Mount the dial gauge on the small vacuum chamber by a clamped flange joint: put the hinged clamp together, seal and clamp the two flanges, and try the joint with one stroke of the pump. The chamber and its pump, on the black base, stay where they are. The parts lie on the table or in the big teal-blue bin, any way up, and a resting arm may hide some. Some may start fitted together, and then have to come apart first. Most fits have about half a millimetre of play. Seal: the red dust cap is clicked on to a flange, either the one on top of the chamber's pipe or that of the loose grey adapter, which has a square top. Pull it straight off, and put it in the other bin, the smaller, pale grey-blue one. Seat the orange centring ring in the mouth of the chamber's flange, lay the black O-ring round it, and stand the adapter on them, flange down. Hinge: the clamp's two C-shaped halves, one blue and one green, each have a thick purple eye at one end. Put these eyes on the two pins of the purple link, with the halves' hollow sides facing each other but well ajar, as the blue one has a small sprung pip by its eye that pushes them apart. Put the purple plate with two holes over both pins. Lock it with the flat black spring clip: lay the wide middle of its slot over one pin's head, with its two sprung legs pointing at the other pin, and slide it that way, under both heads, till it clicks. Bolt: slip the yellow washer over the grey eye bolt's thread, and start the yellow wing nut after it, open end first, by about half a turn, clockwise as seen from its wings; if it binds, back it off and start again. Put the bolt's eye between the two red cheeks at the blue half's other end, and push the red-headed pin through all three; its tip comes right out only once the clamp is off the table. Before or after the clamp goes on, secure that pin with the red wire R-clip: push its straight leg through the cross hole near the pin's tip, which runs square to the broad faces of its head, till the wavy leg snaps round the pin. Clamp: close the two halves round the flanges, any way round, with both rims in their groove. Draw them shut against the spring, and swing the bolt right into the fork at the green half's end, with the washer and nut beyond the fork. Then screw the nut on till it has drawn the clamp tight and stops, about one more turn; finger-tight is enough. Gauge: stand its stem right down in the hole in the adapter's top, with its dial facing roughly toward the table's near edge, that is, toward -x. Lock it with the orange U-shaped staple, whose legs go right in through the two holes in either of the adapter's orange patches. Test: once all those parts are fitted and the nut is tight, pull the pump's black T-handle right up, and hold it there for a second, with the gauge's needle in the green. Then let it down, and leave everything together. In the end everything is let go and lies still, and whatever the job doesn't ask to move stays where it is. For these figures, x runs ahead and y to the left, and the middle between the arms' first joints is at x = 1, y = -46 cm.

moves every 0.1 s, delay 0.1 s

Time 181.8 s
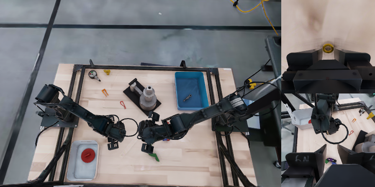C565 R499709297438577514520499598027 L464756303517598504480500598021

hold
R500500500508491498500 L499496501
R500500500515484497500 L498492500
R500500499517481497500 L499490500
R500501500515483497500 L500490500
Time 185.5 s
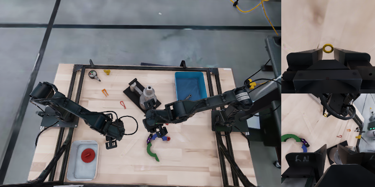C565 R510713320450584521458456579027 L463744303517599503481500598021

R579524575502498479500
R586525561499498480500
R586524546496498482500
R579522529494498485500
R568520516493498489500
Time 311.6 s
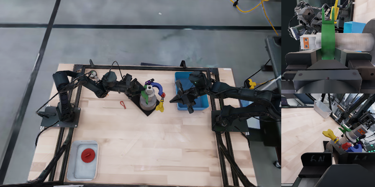C565 R539715340416551482453448571000 L506713356599500487500600501024

R505503492519481517500
R506502492519482517500
R507501492519484516500
R509501492518485516500
R510502492517487515500
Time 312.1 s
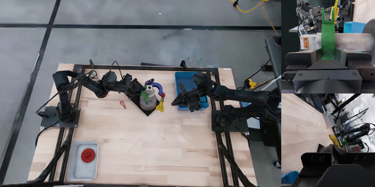C565 R542716336412533467457414529000 L506713356599500487500600501024

R510501493515488515500
R509501493513490513500
R508500493512492511500
R506500495510494509500
R505500496507495507500
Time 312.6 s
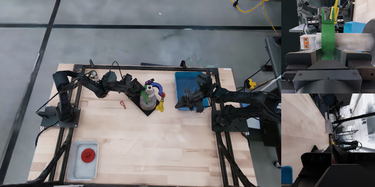C565 R545716332412523459473404504000 L506713356599500487500600501024

R503500498504497504500
hold
hold
hold
hold
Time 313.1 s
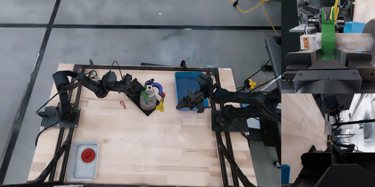C565 R546715332412521457478402498000 L506713356599500487500600501024

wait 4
R493499501
R476498504
R462498505
R466499504
R484501502
R496501501
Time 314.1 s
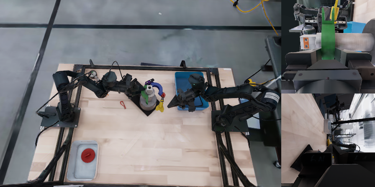C565 R534715333412521456478402498000 L506713356599500487500600501024

hold
hold
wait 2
R500500500500500501526
R500500500500500501526
R501501500500500500519
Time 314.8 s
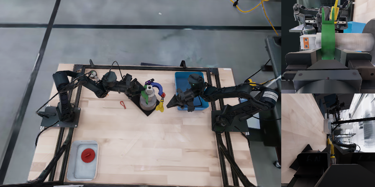C565 R534715333412520457479402498023 L506713356599500487500600501024

R500500500
hold
hold
hold
R498502498501501501500
R496503497502501502500
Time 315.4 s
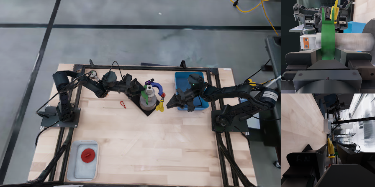C565 R534715333412520456479402497026 L506713356599500487500600501024

R496503496502500502500
R496503498502501502500
R496504498
R496503497502501501500
R497503497
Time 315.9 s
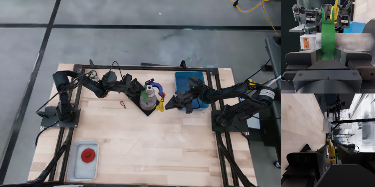C565 R531717332411519459482402494026 L506713356599500487500600501024

R498502498
R498502499501500501500
R496502498
R496502498
R496502498
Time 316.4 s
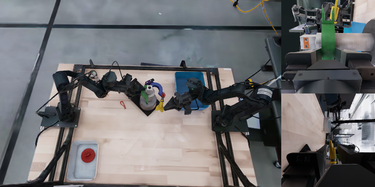C565 R530718331411519459483402493026 L506713356599500487500600501024

R496501498
R495501498
R496501498
R497501499
hold
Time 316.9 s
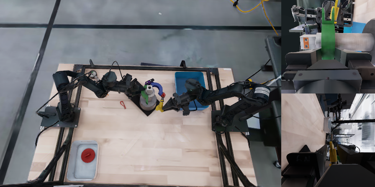C565 R528718330411519459483402492026 L506713356599500487500600501024

hold
hold
hold
R500500500500500500474
R500500500501500500474
R500500500501500501487
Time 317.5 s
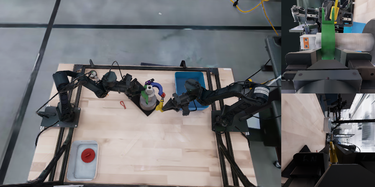C565 R528718330411519459483402492006 L506713356599500487500600501024

R500500500500500501495
R501501500499500500495
R501501500500500499495
hold
hold
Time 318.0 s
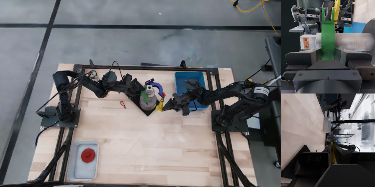C565 R528718330411519459483402492006 L506713356599500487500600501024

hold
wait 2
R496496497498503501495
R493491494495505502496
R494492496496505502495
R494492496496505502496
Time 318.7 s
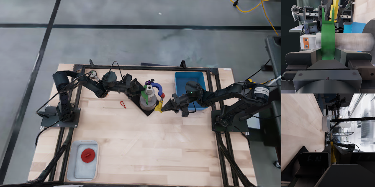C565 R526716329408516463484401497006 L506713356599500487500600501024

R493490495495506502496
R494492496496504502496
R492495497498506503496
R488496496500508505496
R490496497500507504496
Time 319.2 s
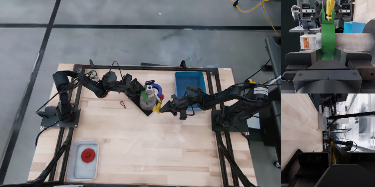C565 R522714326404510472489401502005 L506713356599500487500600501024

R490498498501507504496
R488499498502509504496
R490499498501507504496
R490499499501506504496
R487498498502506504496
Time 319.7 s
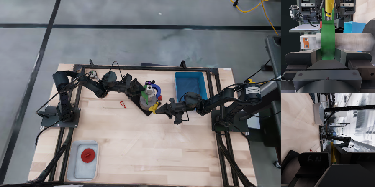C565 R517714325402505483494400501005 L506713356599500487500600501024

R490498498502505503496
R490498498501505503496
R487499498501506503496
R489498499501505503496
R490499499501504501496
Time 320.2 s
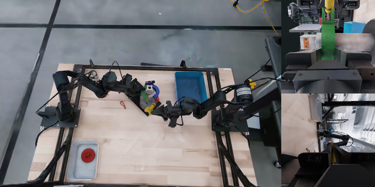C565 R511713325400501493499400498005 L506713356599500487500600501024

R488498498500504501496
R490498499500503501496
R492498499500502501496
R491499499500502500496
R490499499500503500496
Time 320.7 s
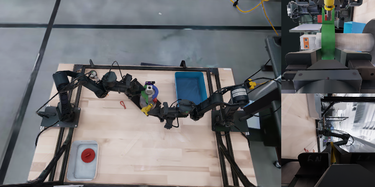C565 R507713324400500498500400498005 L506713356599500487500600501024

R491499499
R491499499500502501496
R491499500500503501496
R491498501500505500496
R492498502500507500496
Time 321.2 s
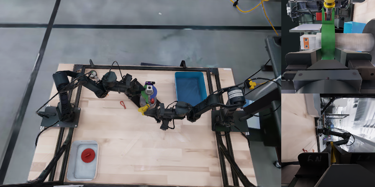C565 R502713324400500504500400498005 L506713356599500487500600501024

R492499503499508500496
R491499504499509501496
R490499506499514501496
R490498508500518501496
R491498508500519500496
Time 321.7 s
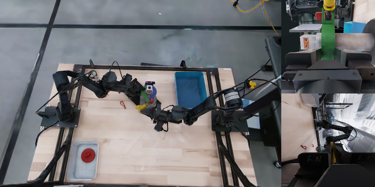C565 R499713328403500526499400498006 L506713356599500487500600501024

R491499509499518500496
R494499506499511500496
R495499505500510500496
R495499506500511500496
R495498506499512501496
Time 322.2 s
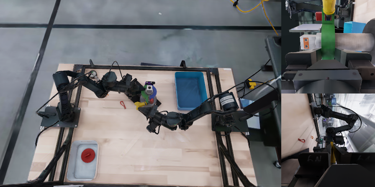C565 R496713332413500549498400498006 L506713356599500487500600501024

R495499505499510501496
R496499506500510501496
R496499506500510500496
R496498504500508500496
R497498504500507500496
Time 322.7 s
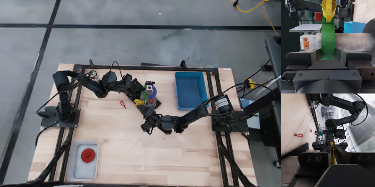C565 R495713336423500564498400498006 L506713356599500487500600501024

R497498504500507501496
R497499503499507501496
R498498504499507501496
R498499504500507500496
R498498502500504501496
